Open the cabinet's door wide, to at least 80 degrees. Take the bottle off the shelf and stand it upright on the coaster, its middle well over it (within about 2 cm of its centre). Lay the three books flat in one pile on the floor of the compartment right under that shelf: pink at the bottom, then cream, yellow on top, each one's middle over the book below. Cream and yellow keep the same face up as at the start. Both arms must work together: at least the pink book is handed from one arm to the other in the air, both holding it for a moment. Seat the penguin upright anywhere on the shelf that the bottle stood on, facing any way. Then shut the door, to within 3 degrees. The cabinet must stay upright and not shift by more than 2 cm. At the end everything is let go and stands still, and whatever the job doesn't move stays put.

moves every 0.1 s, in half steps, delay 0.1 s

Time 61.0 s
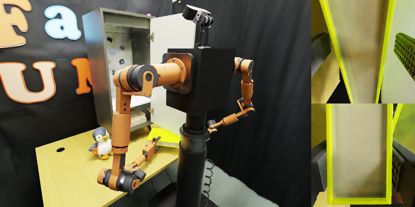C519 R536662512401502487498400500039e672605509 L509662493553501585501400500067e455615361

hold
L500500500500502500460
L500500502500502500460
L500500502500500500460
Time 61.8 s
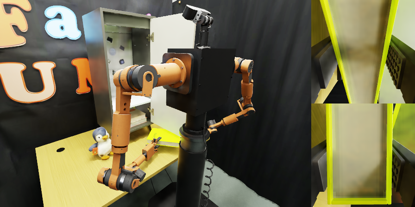C519 R536662512401502487498400501039e671605509 L509662494553500584499400500040e455615362

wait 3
R500502500502498500527 L500498500
R500504500502498500527 L500494500
R502506500500500500525 L500490498
R506512500498500498508 L498486494
R532512506 L485484483502498500490e506496470
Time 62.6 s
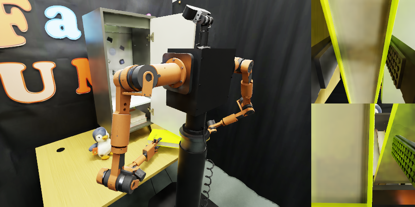C519 R536661512401500485499400501064e672605509 L509663493554502584501400503040e454615360

R556510509 L474484471502494498490e508494456
R581488516 L451490447502488500490
R605472518 L432496426500482498490
R555452515500496498500 L426496422500480496490
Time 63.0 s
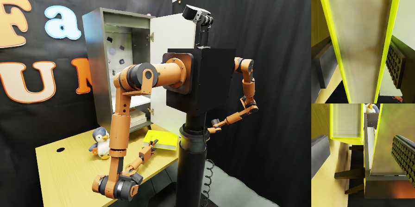C519 R549658514401500485500400500064e678601510 L500662483548503588503400502040e455612349

R497438510500492498500 L426496420500480496490
R449426509500492500500 L430478428500476498490
R421424508500490498500 L431464438500474498490
R432436506502492498500 L448430465500474496490
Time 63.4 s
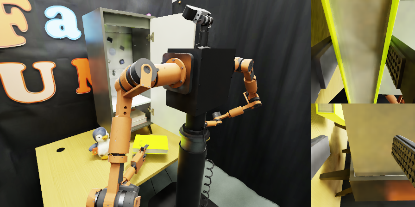C519 R546643516402499479500400502064e685594516 L484660467532503595503400503039e460606330

R452456505 L462400492500472496490
R478482505 L479382517502474496490
R496500504 L490380532502476498490
R500506504 L481392557502472498490
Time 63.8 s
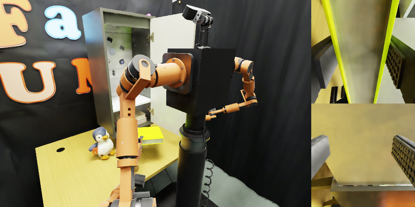C519 R537634516403499477501400500064e683593522 L477639468512504599502400503039e475601318

R500506504 L470410578502470496490
R502506502 L457436596502470496490e612542584
R502506502 L450456609502470498490
L446472611504474498490
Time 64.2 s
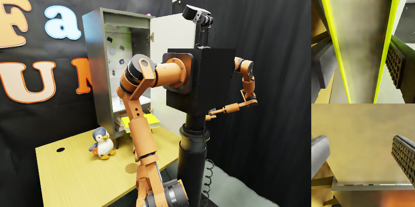C519 R537634516403499477501400500064e683593522 L470624486491504599501400504039e497606329

L444482607504478498490
L453490598504480498490
L461490590504480498490
L469492582504482498490
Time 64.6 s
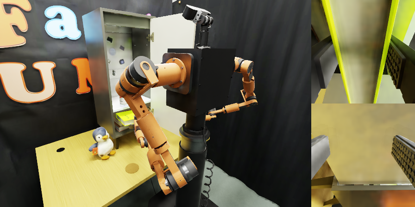C519 R537634516403500477500400500064e683593522 L460623508475504597500400504039e513612356

L472492577504484498490
L481506547502490498490
L491518518
L498518504
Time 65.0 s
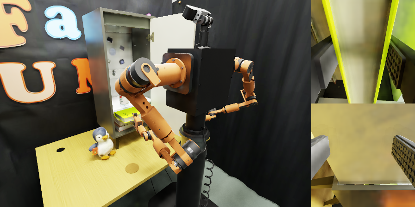C519 R537634516403500477500400500064e683593522 L456625521466503594498400502040e522611375

L498516502
L498514500
L498508500
L500504500
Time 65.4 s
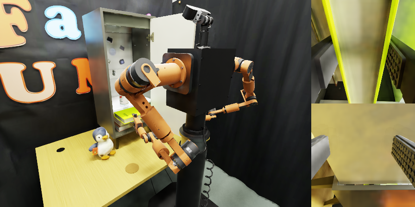C519 R537634516403500477500400500064e683593522 L455626521466500594500400500040e521611376

Le490504495
Le490504493
hold
hold
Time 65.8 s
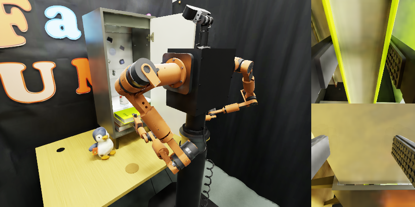C519 R537634516403500477500400500064e683593522 L455626522465500594500400500039e520612376

hold
L500500500502500500524
L500500500502500500524
L498500500500500500521
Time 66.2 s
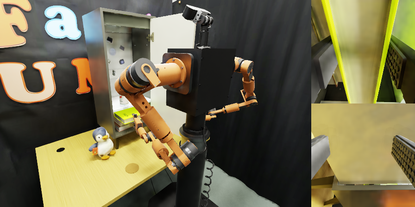C519 R537634516403500477500400500064e683593522 L456627522465500594500400500048e520612376

L498498500500500500507
hold
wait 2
L502502492
L505502486
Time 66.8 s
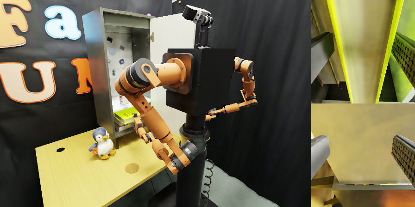C519 R537634516403500477500400500064e683593522 L455627521466500594500400500061e519612374

L516500457500504500500
L528502427500508500500
L526506433500508500500
L519506449498508500500
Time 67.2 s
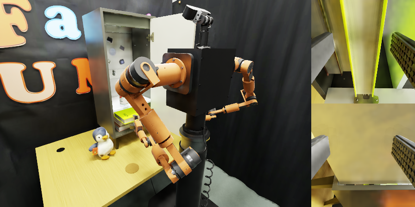C519 R537634516403500477500400500064e683593522 L459627511469500595501400501061e518612364

L511502475
L504500494
hold
hold
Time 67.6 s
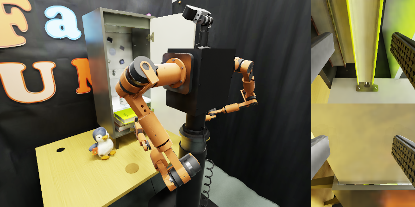C519 R537634516403500477500400500064e683593522 L461627506472501596501400501061e516612356

hold
L500500500502500498460
L500500500502500498460
L498500500500500500460
L498500500500500500470
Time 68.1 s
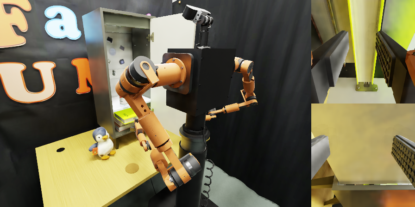C519 R537634516403500477500400500064e683593522 L461627506472500596500400500021e516612356

L500500500500500500489
hold
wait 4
L506500506
L511500513
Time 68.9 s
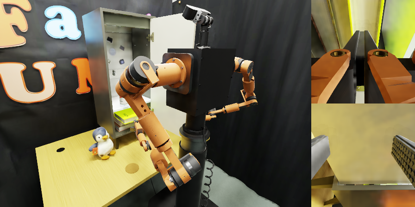C519 R537634516403500477500400500064e683593522 L461627506472500596500400500000e516612357

L519500521498500500500
L525498527
L526498529496500498500
L526498529
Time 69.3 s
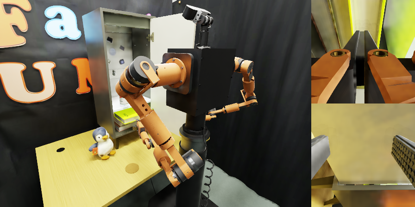C519 R537634516403500477500400500064e683593522 L465628511472502596499400502000e520611361

L520498531
L512500533498500500500
L496500530
L481498527
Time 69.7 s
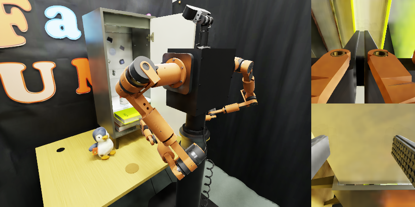C519 R537634516403500477500400500064e683593522 L469628517472504596499400504000e524610368

L474496531
L472500533
L472500533
L474498531
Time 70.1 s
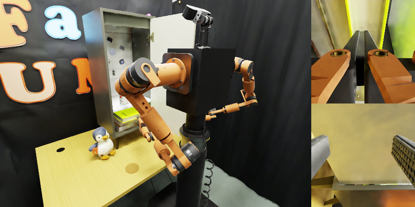C519 R537634516403500477500400500064e683593522 L464628524472504596500400504000e520612374

L481498523
L487498515
L496500496
L505500478
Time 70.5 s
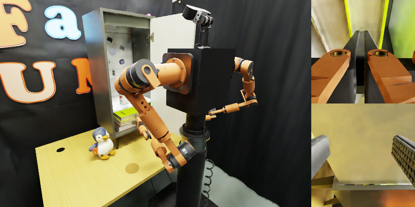C519 R537634516403500477500400500064e683593522 L461627528472504596500400504000e517613378

L508500472
L510502472
L505500484
hold
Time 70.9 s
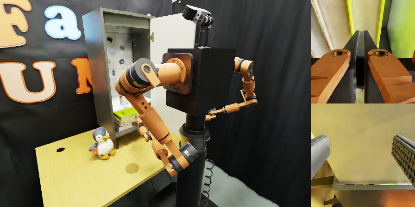C519 R537634516403500477500400500064e683593522 L462627523472504596499400504000e518612374

hold
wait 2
L505500488500500500540
L507500474500500500540
L508502468494506508540
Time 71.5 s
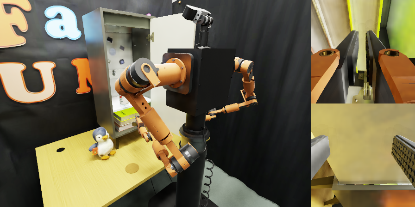C519 R537634516403500477500400500064e683593522 L462627521472504596499400504018e517613372

L508500468489512515540
L494498492478518529532
L483496515468522542520
L477490519465516548507
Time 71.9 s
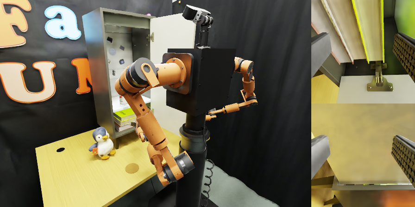C519 R537634516403500477500400500064e683593522 L462628517481513597516403516068e509615365

L479494517463510550500
L481492509465504552500
L482490499469500552500
L483484489473496553500e497502518
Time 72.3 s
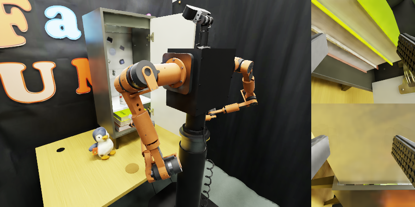C519 R537634516403500477500400500064e683593522 L458626520478531592553425538071e499618370

L481480481477494557500e502500508
L482466471481490559500
L482454463485488557500
L484434455493488560500e506498470
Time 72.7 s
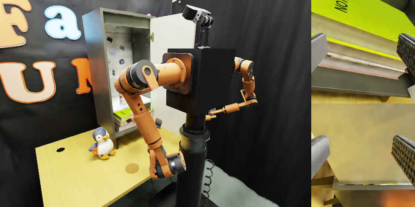C519 R537634516403500477500400500064e683593522 L453619515458532585576461552071e503617372

L483414449499488560500e478504457
L484398459507492556500
L484386469517496547500
L487408481514500533500e445510483
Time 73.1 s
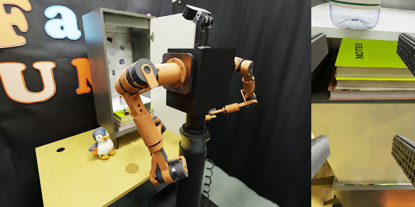C519 R537634516403500477500400500064e683593522 L450599506443508581581493558071e503617366

L490432493511502521500e444510497
L496464500505502510500
L500492500
hold
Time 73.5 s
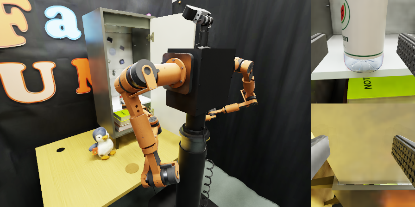C519 R537634516403500477500400500064e683593522 L448588504443496582582500557071e495619364

hold
L498500508
L493500514
L485498523
L478498533
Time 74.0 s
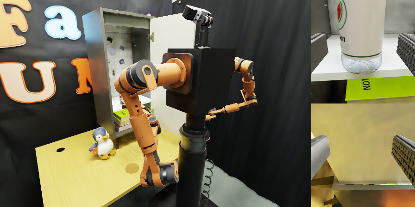C519 R537634516403500477500400500064e683593522 L447588506443496582582500557071e494619366

L474496539
L472494543e453506546
L476494533e452504537
L483494523
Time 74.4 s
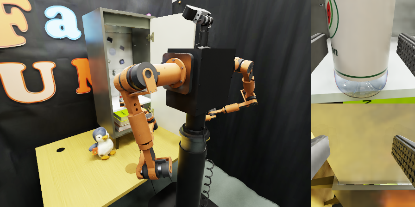C519 R537634516403500477500400500064e683593522 L442587514443496582582500557071e489620374

L491500512
hold
hold
hold
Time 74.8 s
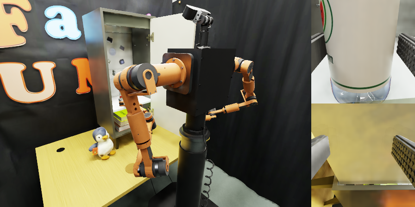C519 R537634516403500477500400500064e683593522 L441587516443496582582500557071e486620377

L500498500500500500483
L500500500500500500483
L500500500500500500488
L500500500500500500491
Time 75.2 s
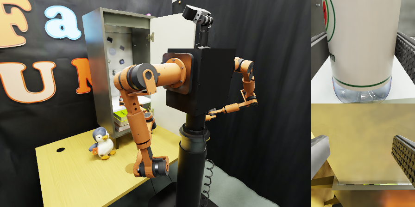C519 R537634516403500477500400500064e683593522 L441587517443496582582500557064e486620377

L500500500500500500491
L500500500500500500491
L500490500
L500482500
L511472477
L523464451
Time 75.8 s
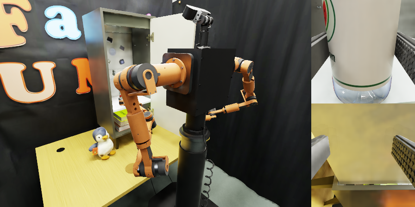C519 R537634516403500477500400500064e683593522 L441584515443496582582501557064e486620376

L525478447e512500461
L523490451e510498456
L513498473
L502502494
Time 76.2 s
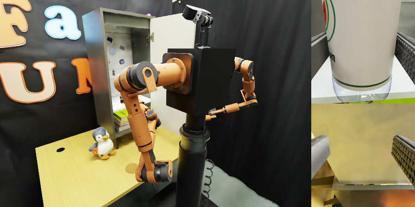C519 R537634516403500477500400500064e683593522 L445579506443495582582500557064e489620370

hold
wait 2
L526512509500514500490
L549526521500530500490
L569538526500548502490
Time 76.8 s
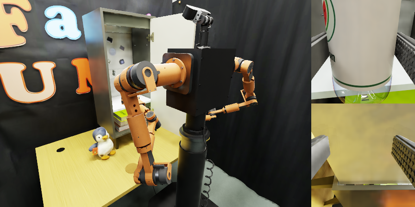C519 R537634516403500477500400500064e683593522 L449581507449496586586500551064e485619366

L583546529504564502490e371482439
L563562511500566502490e365468435
L544576492496562504490
L518588463496542502490
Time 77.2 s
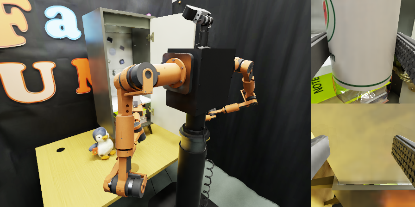C519 R537634516403500477500400500064e683593522 L464593511493494600600499506064e465616353

L499596440494524502490e639504451
L494600420498506498490e664492459
L487592409502490498490
L493594405502484496490
